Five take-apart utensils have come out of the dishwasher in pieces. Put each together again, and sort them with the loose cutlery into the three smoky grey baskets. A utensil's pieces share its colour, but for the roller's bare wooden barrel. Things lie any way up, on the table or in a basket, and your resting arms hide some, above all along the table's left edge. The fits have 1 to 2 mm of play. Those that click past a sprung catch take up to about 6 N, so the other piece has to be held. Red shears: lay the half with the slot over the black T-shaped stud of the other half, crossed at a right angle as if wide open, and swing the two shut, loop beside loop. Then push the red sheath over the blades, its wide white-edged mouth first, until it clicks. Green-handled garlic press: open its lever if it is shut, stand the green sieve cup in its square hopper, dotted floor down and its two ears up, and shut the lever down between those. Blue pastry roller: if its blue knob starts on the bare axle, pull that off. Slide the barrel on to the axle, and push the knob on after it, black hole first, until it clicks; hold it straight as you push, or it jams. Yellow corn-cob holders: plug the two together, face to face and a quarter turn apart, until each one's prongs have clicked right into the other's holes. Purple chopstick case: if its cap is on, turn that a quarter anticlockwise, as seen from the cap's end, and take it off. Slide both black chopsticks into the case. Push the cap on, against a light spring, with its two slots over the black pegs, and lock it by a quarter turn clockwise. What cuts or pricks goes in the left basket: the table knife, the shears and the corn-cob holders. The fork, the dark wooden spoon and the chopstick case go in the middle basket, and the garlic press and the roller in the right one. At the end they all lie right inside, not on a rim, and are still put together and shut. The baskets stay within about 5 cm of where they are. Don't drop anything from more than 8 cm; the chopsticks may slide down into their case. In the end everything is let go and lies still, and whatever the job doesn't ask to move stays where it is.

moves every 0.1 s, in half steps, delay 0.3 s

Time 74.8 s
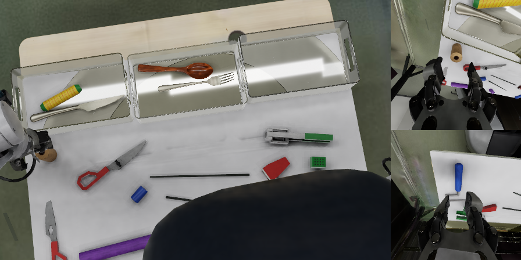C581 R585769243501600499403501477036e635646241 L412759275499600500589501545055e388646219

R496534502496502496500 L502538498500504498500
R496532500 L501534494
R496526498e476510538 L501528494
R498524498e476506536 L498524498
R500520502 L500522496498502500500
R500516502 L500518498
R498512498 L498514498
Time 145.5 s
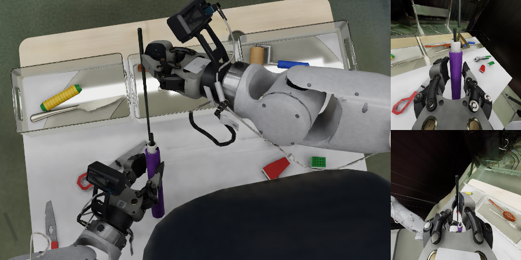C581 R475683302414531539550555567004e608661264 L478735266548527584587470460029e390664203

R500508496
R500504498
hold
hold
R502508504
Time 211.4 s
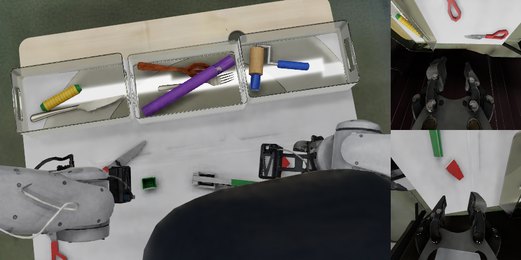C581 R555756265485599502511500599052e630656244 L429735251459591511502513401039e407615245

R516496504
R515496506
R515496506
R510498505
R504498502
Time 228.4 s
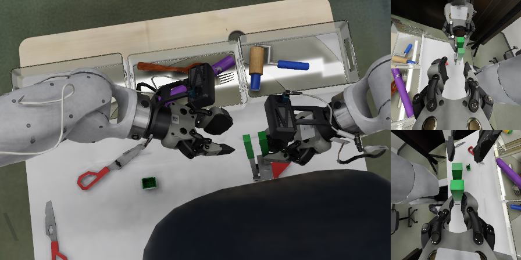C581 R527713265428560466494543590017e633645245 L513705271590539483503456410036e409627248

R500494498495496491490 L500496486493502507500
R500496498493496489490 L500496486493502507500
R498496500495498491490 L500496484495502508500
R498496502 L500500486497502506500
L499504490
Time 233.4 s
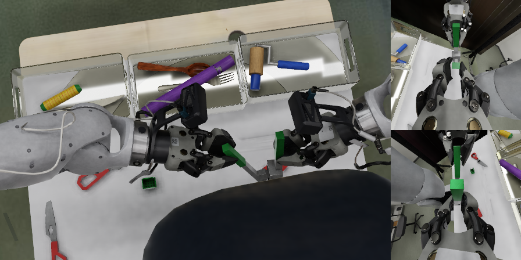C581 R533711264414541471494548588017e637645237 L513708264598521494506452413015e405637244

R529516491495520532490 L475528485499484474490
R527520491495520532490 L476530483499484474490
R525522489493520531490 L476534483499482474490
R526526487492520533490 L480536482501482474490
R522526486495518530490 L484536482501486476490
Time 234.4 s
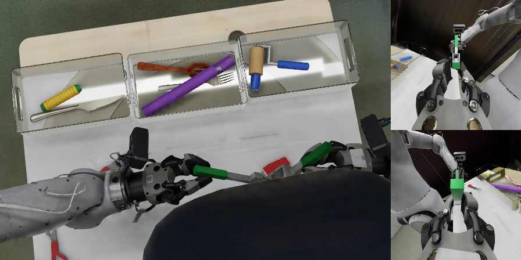C581 R545717262401486502494548587017e635657233 L504718258595475520505451413015e406667231

R505510494497506508490 L493514493499496494490e501530470
R505510494497506510490 L492514495499494494490
R507508495498508514490 L492514495501492490490
R505512492497506510490 L493516493501494492490
R503508494 L494512495e502518480
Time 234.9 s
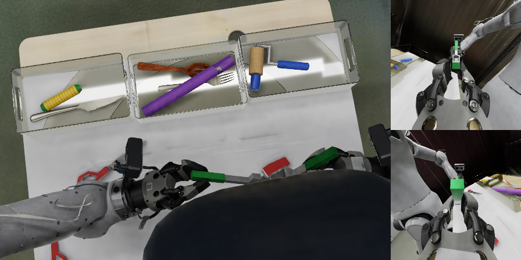C581 R547719261403476507494549587017e633662234 L503720256591467524505450413015e408673227

L496506500e496508483
L496502502
L496502502
L496502502
L496502502
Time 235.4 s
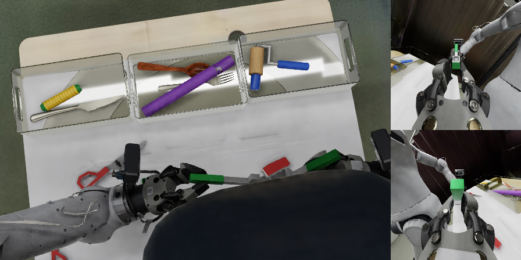C581 R547720260405472510494549587017e631666234 L503722255589464526505451413015e410677224

L494502501
L496502502
L496502502
L496502502
L496502502
L496502502
L496502502
L496502502500500500518
L496502502500500500518
L498502500500500500514
L504500496
L504500496
L504500496
L504500496
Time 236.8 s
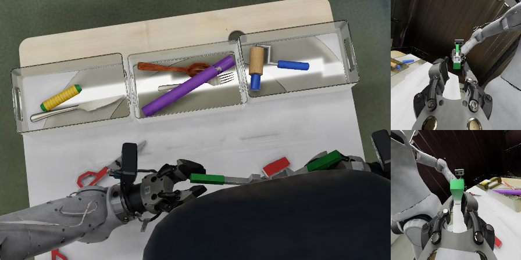C581 R548720260405472510495550587017e631666234 L502722256589464527506451413031e409677224

L504500496
L506500497
L481510488
L454520481
L449534484500500516514
L459538490501500530514e455476469
R504490502 L470528499504500535509e449466470
R508482503 L477524504504498535500
R512478503 L483522504504500537500
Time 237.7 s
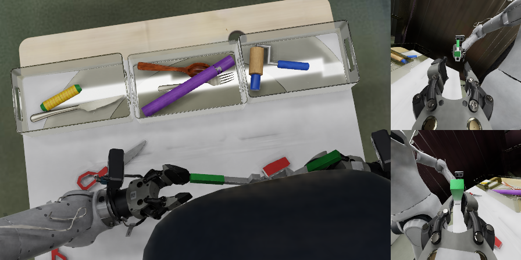C581 R548720260405472510495550587017e631665233 L493729253593473526510452413043e405674221

R512478503 L483522504506502537500
R512474503 L483522504506502537500
R514472503 L484522502504502537500
R516470504 L484522502504504537500
R516468504 L484522502504504537500
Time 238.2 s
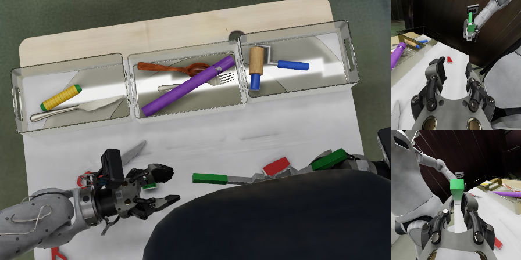C581 R549715260405471510494550586017e634661232 L488737254597506525525463411045e395664217

R516466504 L485522504504504535500
R516466504 L486522502504506535500
R516470504 L484522502504508537500
R516472504 L484522502502508536500
R514474503 L486522502502510536500
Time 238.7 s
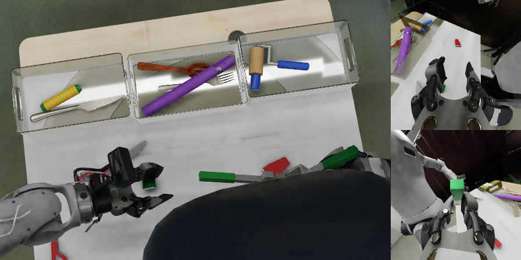C581 R553706260405471510494550586017e638654229 L482745254589541522533477408045e389654215

R512474503 L486522502502510536500
R512476503 L486520502502512534500
R512478503 L486522500502512534500
R510482503 L488524503502512536500
R508484503 L490522501500514534500
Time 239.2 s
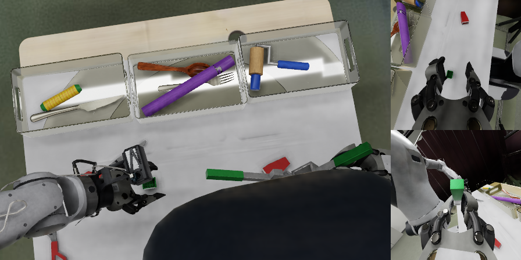C581 R555699261405471510494550586017e640649226 L476752255571569516531490405045e389650218

R508486503 L490520503499514532500
R508486503 L490520501499512530500
R506490503 L496512500500510520500
R504496502 L498510498500508516500
L494512499500508516500
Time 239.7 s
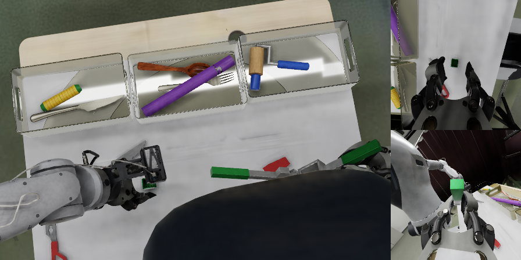C581 R557696261405471510494550587017e641646224 L472758256550586510524497403045e391648223

L498510500498508516500
L496510500498506514500
L496510502500506514500
L492512499500506516500
L498508500499506510500
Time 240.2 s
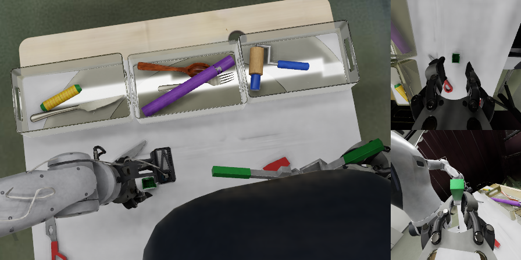C581 R557695261405472510494550587017e641645224 L470761256538592506518499402045e394649228

hold
hold
hold
hold
hold
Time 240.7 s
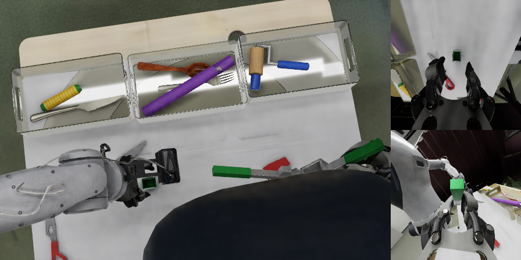C581 R557695261405472510494550587017e641645224 L469762256531595505515500401045e396650231

hold
L504520500
L506534501
L504534496
L504528496
L504524498
L504522498
L502520498
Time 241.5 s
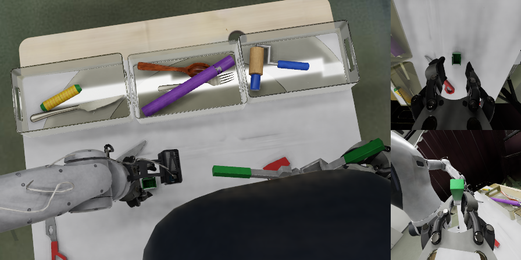C581 R557695261405472510494550587017e641645224 L470768256531595505514500401045e399653233

L502514498
L502514498
L502514500
L502516498
L502512498
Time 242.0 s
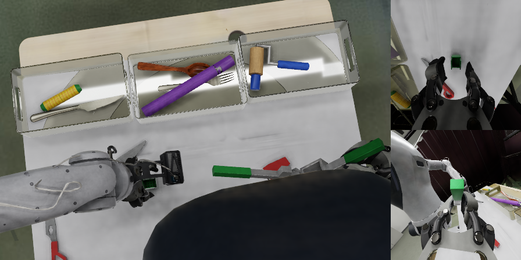C581 R557695261405472510494550587017e641645224 L471773256531595505514500401045e401655234

L500506498500502500460
L500502500500502500460
L500500500500500500468
L502500500500500500476
L502500500500500500476
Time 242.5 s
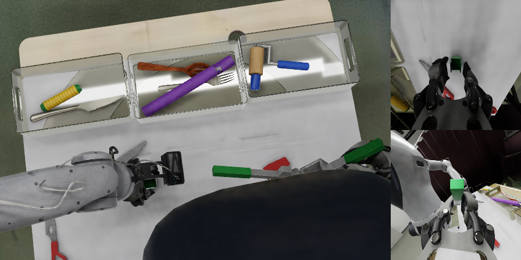C581 R557695261405472510494550587017e641645224 L471775256531595504514500401025e402657234

L502500500502500500476
hold
hold
hold
hold
hold
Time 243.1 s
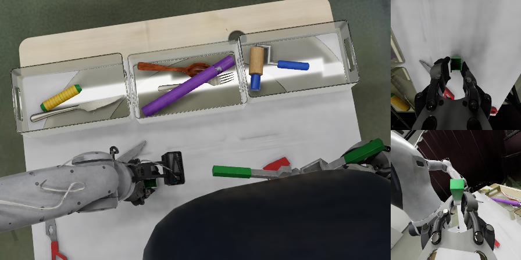C581 R557695261405472510494550587017e641645224 L471775256530595505514501401025e401656234

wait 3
L498470500
L496440500
L499444506
L474462503500500496490
L446472496
L430476496500498498490
L436470493501500492490
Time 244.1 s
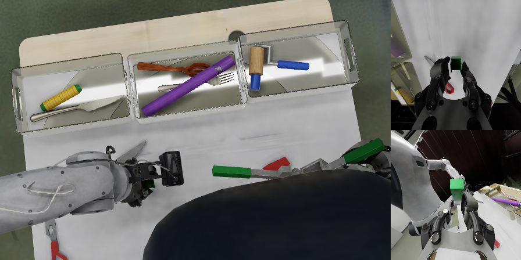C581 R557695261405472510494550587017e641645224 L469765255532595504513500401025e396650230

L436464493501500488490
L436464495501500488490
R480508498508500501490 L458450497502500486490
R460514496514500500490 L478434500502500482490
R451516493514498500490 L488426501504502480490
